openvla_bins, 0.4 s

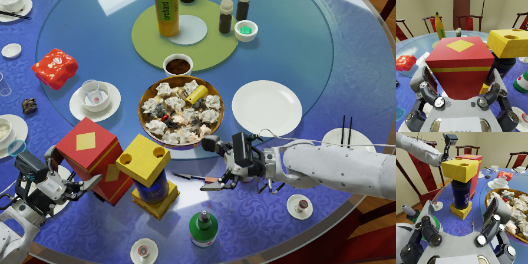R 2 78 744, -100 0 0, 0 -85 52, 115. L -275 64 751, 56 -71 43, 83 48 -29, 125. Camera 900, 0 -52 -85

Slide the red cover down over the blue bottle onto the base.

128 128 128 128 128 128 235 132 123 131 128 128 128 247
